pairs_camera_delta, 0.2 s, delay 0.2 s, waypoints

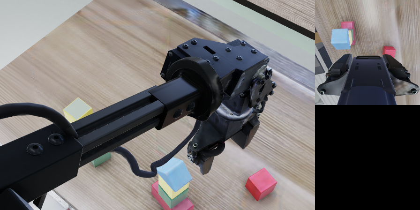R 76 53 529, -1 56 83, 81 -49 34, 50. Camera 603, 0 -57 -82

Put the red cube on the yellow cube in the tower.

position x=+30 y=+11 z=+20 rotation rx=+0.4 ry=-1.2 rz=-2.6 grip=+1
